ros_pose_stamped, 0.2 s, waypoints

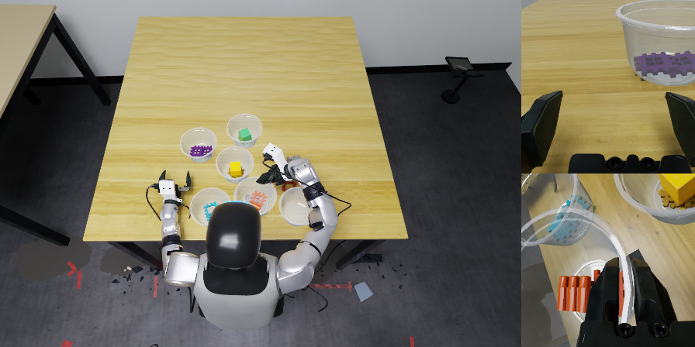R 328 -39 127, 4 76 -65, 84 -37 -39, 9. L 380 276 46, 100 5 -6, 4 -100 -6, 82. Camera -119 -49 1028, 46 1 -89, 4 -100 1
right_pose: {position: {x: 0.3277, y: -0.0393, z: 0.1267}, orientation: {x: -0.799, y: -0.429, z: -0.216, w: 0.361}}
right_gripper: {position: 0.0087}
left_pose: {position: {x: 0.3803, y: 0.2760, z: 0.0456}, orientation: {x: -0.728, y: 0.006, z: -0.685, w: 0.037}}
left_gripper: {position: 0.0818}

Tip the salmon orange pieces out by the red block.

right_pose: {position: {x: 0.3266, y: -0.0376, z: 0.1324}, orientation: {x: -0.796, y: -0.427, z: -0.217, w: 0.369}}
right_gripper: {position: 0.0038}
left_pose: {position: {x: 0.3803, y: 0.2761, z: 0.0455}, orientation: {x: -0.728, y: 0.006, z: -0.684, w: 0.037}}
